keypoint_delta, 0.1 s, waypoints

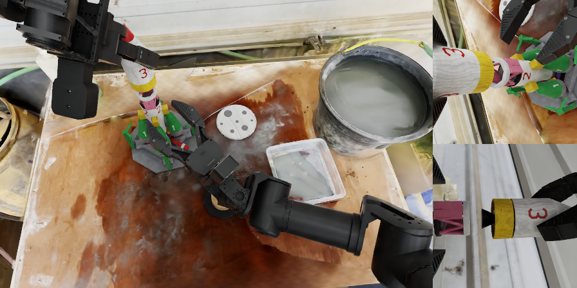R -127 553 348, -68 -25 69, 71 2 71, 70. L -154 416 384, 14 84 52, -96 0 27, 55. Camera 761, 0 90 44, 100 0 0

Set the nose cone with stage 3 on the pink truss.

R500500500497499496503500503 L499501500539501489460500512
